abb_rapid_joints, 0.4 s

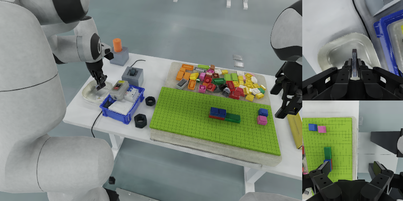R joints 0 -41 0 -153 1 112 44, 332 -247 267, 1 1 -100, -100 -1 -1, 85. L joints 17 19 3 -129 -3 148 5, 507 437 27, 0 -1 -100, -46 -89 0, 10. Camera -115 2 679, 65 18 -74, 26 -96 0
T_ROB_R: MoveAbsJ [-0.1,-41.2,0.0,-152.6,0.5,112.1,44.4], vmax, fine, tool0;
T_ROB_R: g_MoveTo 84.9;
T_ROB_L: MoveAbsJ [17.3,18.7,3.0,-129.4,-2.8,148.2,4.9], vmax, fine, tool0;
T_ROB_L: g_MoveTo 10.2;

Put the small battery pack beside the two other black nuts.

T_ROB_L: MoveAbsJ [16.7,17.2,3.7,-130.4,-1.7,147.5,4.2], vmax, fine, tool0;
T_ROB_L: g_MoveTo 0.0;
